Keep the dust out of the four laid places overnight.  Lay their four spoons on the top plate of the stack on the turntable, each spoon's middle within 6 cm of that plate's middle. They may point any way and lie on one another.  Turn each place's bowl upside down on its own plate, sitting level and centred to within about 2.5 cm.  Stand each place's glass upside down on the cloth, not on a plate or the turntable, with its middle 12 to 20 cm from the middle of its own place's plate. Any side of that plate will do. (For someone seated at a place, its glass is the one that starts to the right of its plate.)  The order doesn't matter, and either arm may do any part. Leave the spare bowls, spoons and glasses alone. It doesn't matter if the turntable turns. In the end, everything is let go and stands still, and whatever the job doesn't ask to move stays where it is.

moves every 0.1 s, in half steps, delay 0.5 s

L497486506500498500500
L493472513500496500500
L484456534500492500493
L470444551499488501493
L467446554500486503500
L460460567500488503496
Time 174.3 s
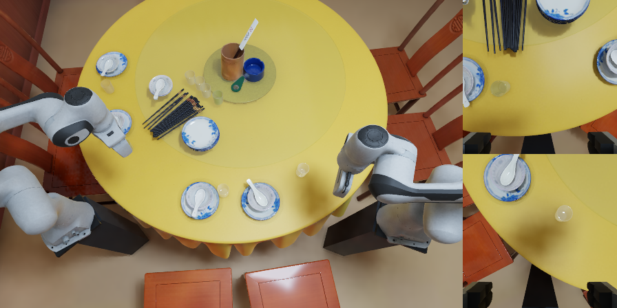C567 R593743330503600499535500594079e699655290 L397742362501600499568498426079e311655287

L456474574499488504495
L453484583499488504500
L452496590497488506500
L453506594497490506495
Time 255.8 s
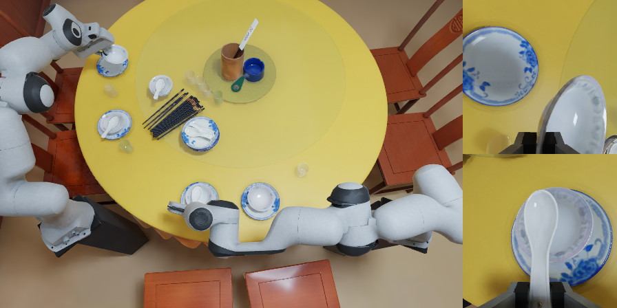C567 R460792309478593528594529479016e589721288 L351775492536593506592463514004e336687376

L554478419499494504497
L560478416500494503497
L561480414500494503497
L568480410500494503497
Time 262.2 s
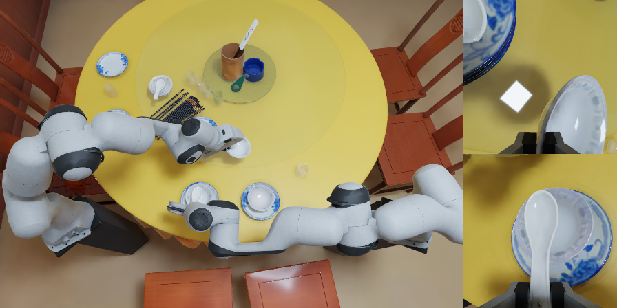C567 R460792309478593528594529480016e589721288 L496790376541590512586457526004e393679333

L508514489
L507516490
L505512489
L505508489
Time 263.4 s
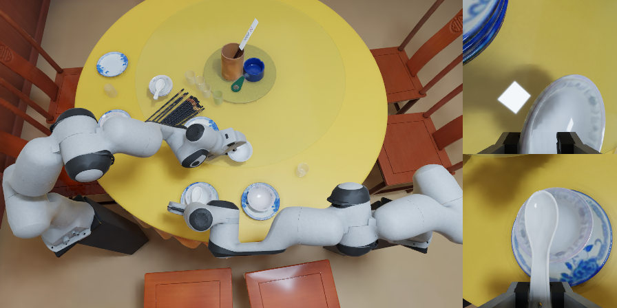C567 R460792309478593528594529480016e589721288 L499797376542590513586456526028e397685334

L494500500
L494498500
L496498501
L496496501
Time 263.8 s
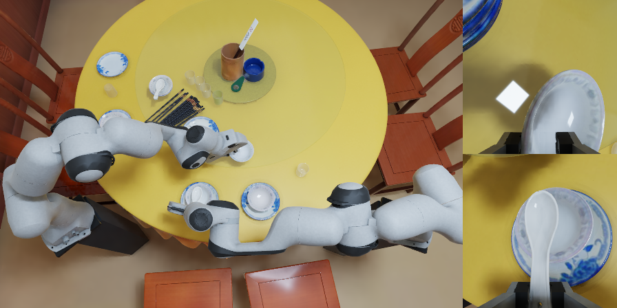C567 R460792309478593528594529480016e589721288 L500797375544589513585454526026e398685334

L499496501
L499496501
L499496501
L499496501
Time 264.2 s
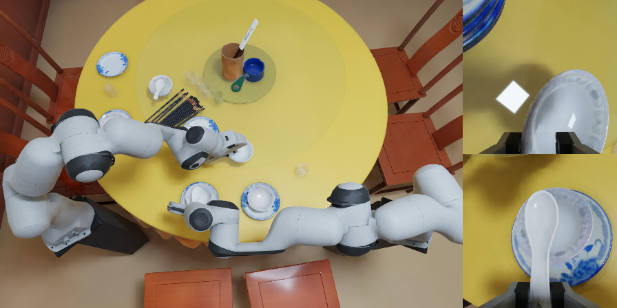C567 R460792309478593528594529480016e589721288 L500797375544589513585454526026e398685334

L499496501
L499496501
L497496500
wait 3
L493490496
L489478495
L476452493500502503500
L465430493500502506500
L465430493502502507500
L449426498503504511500
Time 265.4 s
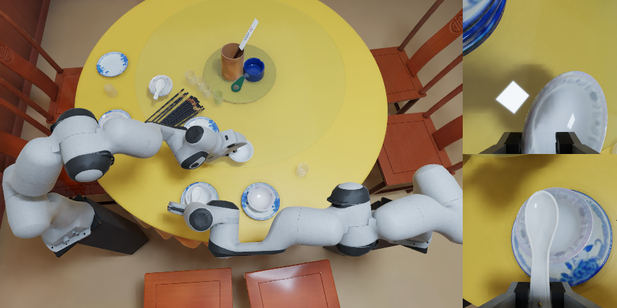C567 R460792309478593528594529480016e589721288 L500797375544589513585454526026e397684334

L438428501504506515500
L431430502506506517500
L421436504505508518505
L412442507505508518505
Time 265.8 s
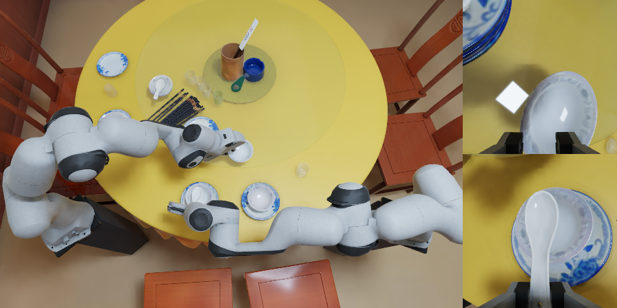C567 R460792309478593528594529480016e589721288 L498791374544589514585454525026e394680333

L405448508503510520500
L425464505503510517500
L424470507502510516500
Re500508492 L421476507502510516500
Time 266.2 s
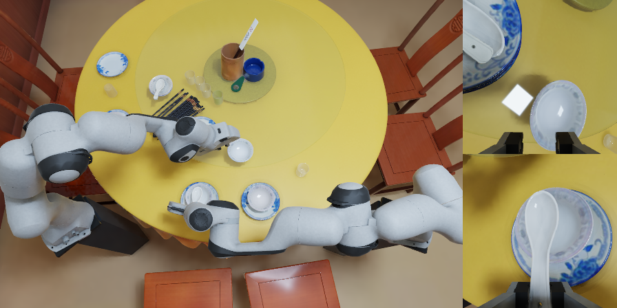C567 R460792309478593528594529480016e589721288 L492782375540590515588457523026e388672330

Re501508490 L410476513503512517500
L425480511502510513500
R500496503500494500490 L421480512502510513500
R502490510499492499490 L417482514500512514500
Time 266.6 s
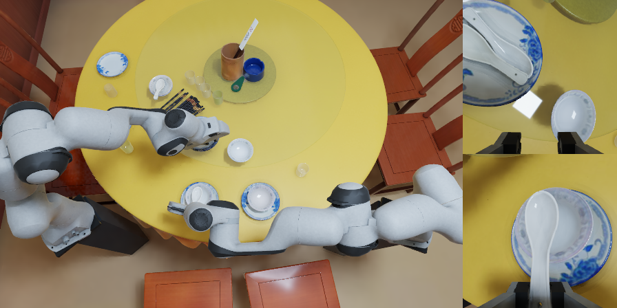C567 R460792309478593528594529480016e589721288 L479773378533593515592465519030e378663327

R502482516499490499490 L407482515499512516500
R503482514497492500490 L424484515499510513500
R507472527496486499490 L421484515499510513505
R512462542494478497490 L418486515499512513505
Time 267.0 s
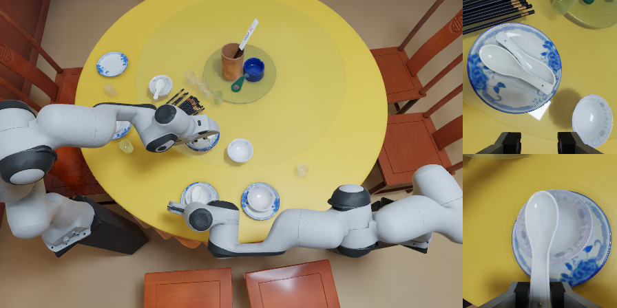C567 R460792309478593529594529480016e589721287 L467771379527595515594471515030e371659325

R516454555491474497490 L411488517497514514500
R515458548490478499490 L427488515497510511500
R518462551489476497490 L424490515496510510500
R519468555490472499490 L421490515496512510500
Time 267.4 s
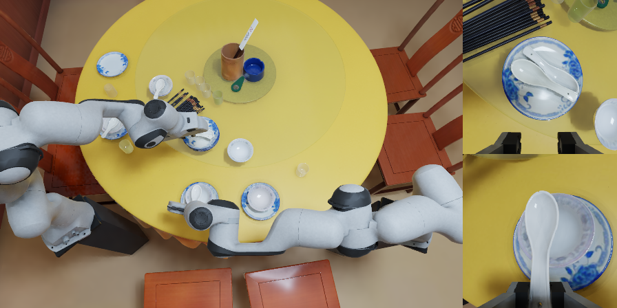C567 R460791311478593529595527485016e589720287 L455769382521597514597477511030e364655323

R521470562490468499490 L411492517495514511500
R518476551489474500490 L427492515496512510500
R519476555489472500490 L425494517496512510500
R518476556490470502490 L422494517494512509500
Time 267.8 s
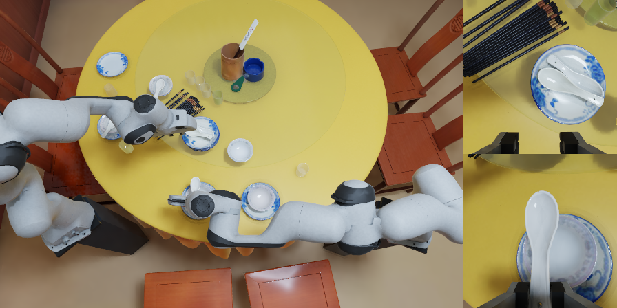C567 R461786319477594527597525496016e589715289 L443768384516598513598483508033e358653322

R519474563492466503490 L414496520493512510500
R516476549492474503490 L428496517494510509500
R516476555490472504490 L427496518493512507500
R516476558492470506490 L424498518493512507500
